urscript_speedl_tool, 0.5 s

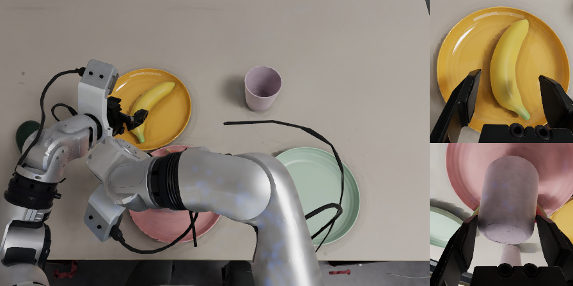R -84 574 150, 24 97 9, -73 12 67, 60. L -167 610 317, 36 67 66, 90 -6 -43, 60. Camera 685, 0 93 37, 100 0 0

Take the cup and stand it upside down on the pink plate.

speedl(in_tool([0.009, 0.005, 0.046, 0.03, -0.01, -0.02]), a=5) # right
rq_move(112) # right
speedl(in_tool([0.000, 0.000, 0.000, 0.00, 0.00, 0.00]), a=5) # left
rq_move(73) # left
